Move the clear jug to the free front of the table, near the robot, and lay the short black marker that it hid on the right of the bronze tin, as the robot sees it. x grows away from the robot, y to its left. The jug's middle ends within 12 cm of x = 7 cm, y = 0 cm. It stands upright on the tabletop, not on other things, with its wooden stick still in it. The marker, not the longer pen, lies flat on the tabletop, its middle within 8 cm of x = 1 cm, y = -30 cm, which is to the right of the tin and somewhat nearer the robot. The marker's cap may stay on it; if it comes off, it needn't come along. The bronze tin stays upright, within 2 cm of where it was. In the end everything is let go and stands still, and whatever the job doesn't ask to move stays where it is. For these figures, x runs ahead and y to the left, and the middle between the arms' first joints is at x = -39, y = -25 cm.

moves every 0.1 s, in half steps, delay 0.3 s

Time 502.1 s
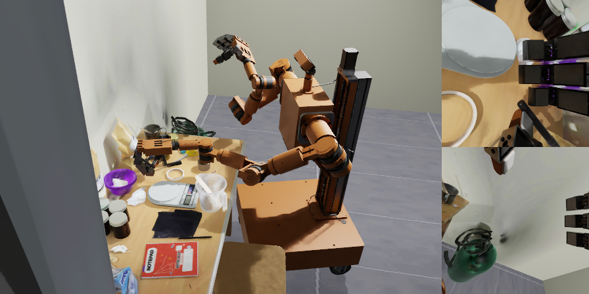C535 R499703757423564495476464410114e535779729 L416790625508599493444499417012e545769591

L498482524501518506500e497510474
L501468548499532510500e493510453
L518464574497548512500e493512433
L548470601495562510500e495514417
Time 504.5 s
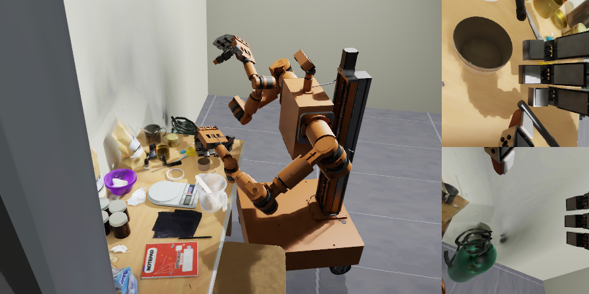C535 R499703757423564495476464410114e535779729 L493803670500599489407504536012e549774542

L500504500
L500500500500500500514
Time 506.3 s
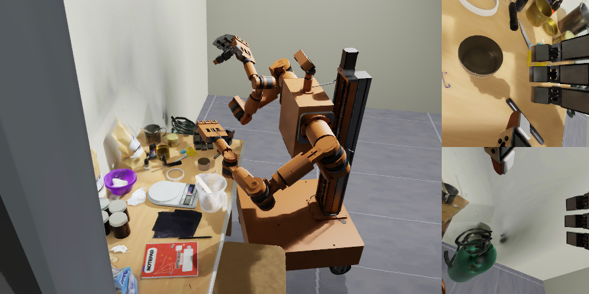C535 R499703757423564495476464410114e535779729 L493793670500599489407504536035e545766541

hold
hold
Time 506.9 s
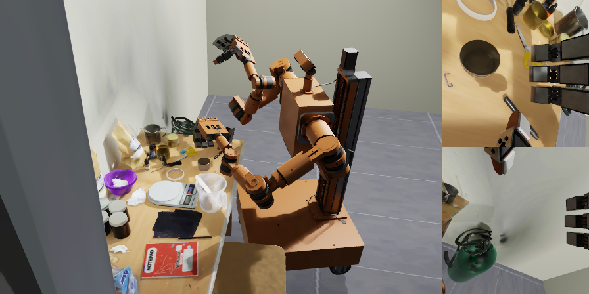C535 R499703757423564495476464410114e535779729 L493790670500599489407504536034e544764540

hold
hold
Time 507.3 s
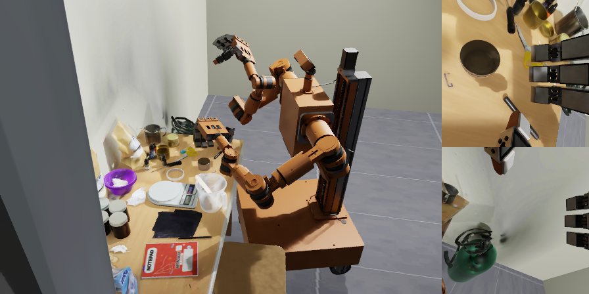C535 R499703757423564495476464410114e535779729 L493790670500599489407504536034e544764540

hold
hold
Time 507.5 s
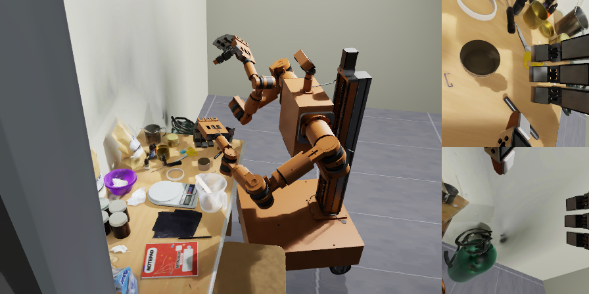C535 R499703757423564495476464410114e535779729 L493790670500599489407504536034e544764540

hold
hold
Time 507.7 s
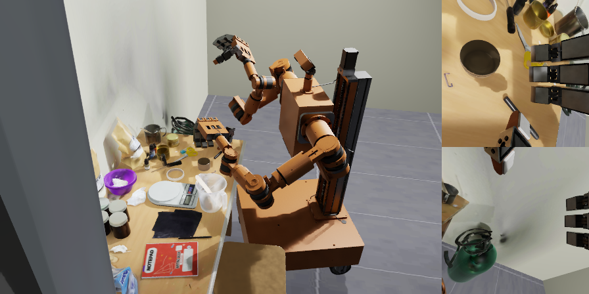C535 R499703757423564495476464410114e535779729 L493790670500599489407504536034e544764540

done
